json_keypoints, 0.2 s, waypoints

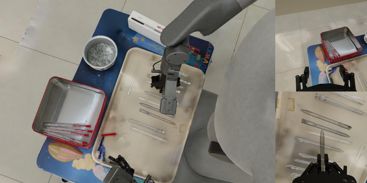R 210 -99 46, 0 20 -98, 94 33 7, 7. L 266 212 233, 82 -14 -55, -18 -98 -2, 70. Camera 182 208 1107, 9 -25 -96, -94 -35 0
{"right": {"points": [210.5, -123.0, 163.8, 197.4, -103.2, 45.4, 222.9, -94.2, 47.2]}, "left": {"points": [167.3, 229.1, 299.8, 257.6, 167.5, 232.8, 274.0, 256.4, 234.2]}}

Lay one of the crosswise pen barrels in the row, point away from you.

{"right": {"points": [208.8, -146.3, 166.1, 199.3, -106.9, 52.6, 218.2, -100.8, 55.0]}}
